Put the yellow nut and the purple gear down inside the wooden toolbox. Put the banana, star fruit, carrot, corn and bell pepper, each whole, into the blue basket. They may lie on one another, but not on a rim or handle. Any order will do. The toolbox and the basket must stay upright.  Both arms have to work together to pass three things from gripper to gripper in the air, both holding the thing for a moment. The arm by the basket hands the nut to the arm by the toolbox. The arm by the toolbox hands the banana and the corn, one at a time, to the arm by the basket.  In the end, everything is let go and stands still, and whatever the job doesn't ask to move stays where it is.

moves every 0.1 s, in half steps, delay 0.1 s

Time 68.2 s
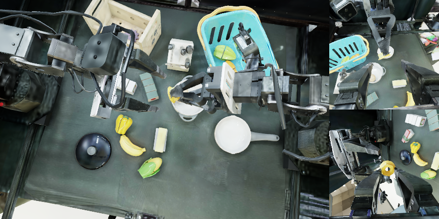C579 R504603277414549515548587490024 L500603278588545483482499402058

R491478495504498506490 L518500508
R492478493503498505490 L519500506
R492478493503496505490 L520502504
R492478493503496505490 L520500504
R492478493503496505490 L517498506
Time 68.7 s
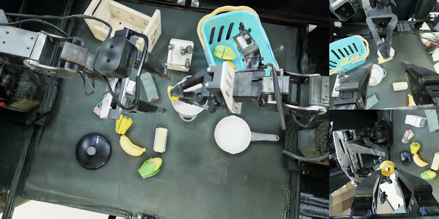C579 R504603278414549515548587490024 L503604278588545483482498402058

R492480493503498505490 L513498504
R492480493504498506490 L515498505
R492478493504496506490 L511496506
R490478492503496505490 L506496506
R492480493 L504494506
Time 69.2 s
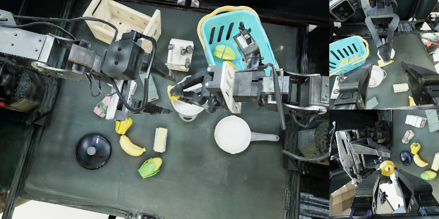C579 R504603278414549515548587490024 L505605278588545483482498402058

R492480493 L504494506
R492480493503498503490 L504494506
R491480495505498504490 L504494506
R492478493504496506490 L504494506
R490478491503496505490 L504494506
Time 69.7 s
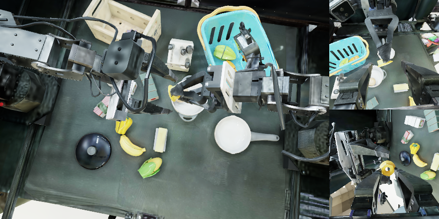C579 R504603278414549516548587490024 L505605278588545484482499402058

R490478491503496505490 L504494506
R490478492503496505490 L504494506
R490478492503496505490 L504496506
R490478492503496505490 L504496506
R490478492503496505490 L504496508
